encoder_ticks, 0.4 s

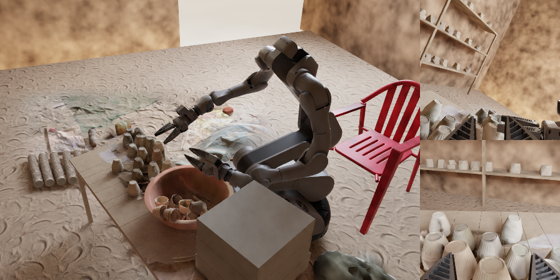R joints -78 -37 9 -111 33 -12 12, 562 -302 139, 90 28 -33, 30 -95 1, 82. L joints 63 14 0 -103 -31 20 -54, 492 -6 221, 51 -86 4, -78 -44 45, 31. Camera 912 1414 1310, -29 -77 -56, -94 35 0
1160,1622,2145,787,2422,1911,2183,82,2764,2210,2043,877,1692,2279,1434,31

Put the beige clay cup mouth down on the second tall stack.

947,1648,2289,470,2509,1701,2014,85,2764,2210,2043,877,1692,2279,1434,32
